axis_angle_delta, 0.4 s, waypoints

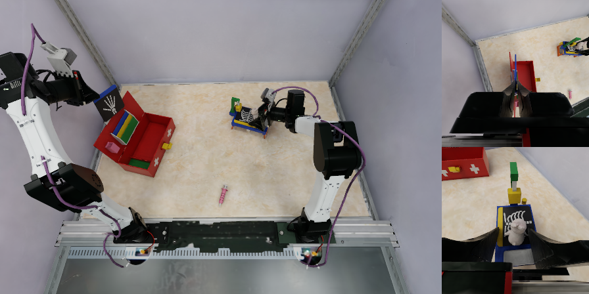R 468 -141 92, 40 87 -29, 90 -43 -1, 70. L 392 415 330, 78 -34 -53, -32 -94 13, 4. Camera -107 -19 862, 48 3 -88, 0 -100 -3

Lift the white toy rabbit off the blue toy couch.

right position: 0.4 -0.3 0.3; rotation: -0.36 -0.58 -0.73 1.4
left position: -0.1 0.0 -0.5; rotation: -0.07 0.97 0.23 0.4; gripper: 0.0
